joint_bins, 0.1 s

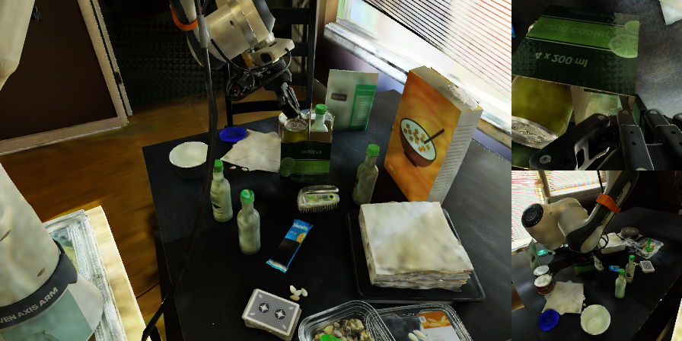R joints 10 36 18 -105 -57 124 103, 621 174 150, 26 -48 -84, 65 73 -22, 8. Camera 144 -402 623, 39 66 -65, 85 -53 -3

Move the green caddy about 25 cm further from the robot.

128 128 128 128 128 128 128 20
